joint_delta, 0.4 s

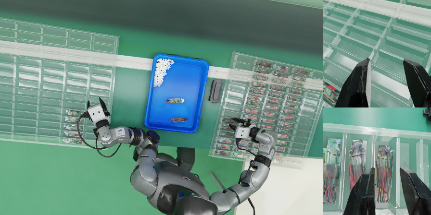R joints -53 -54 54 55 22 -42 75, 288 -197 32, -1 59 -81, 96 24 16, 29. L joints -38 2 80 -37 82 47 -78, 157 410 88, 54 60 -59, 66 -73 -14, 37. Camera 341 302 991, -12 -17 -98, 39 -91 11

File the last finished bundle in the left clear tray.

R497426499365527585510498 L671587196510389599362501
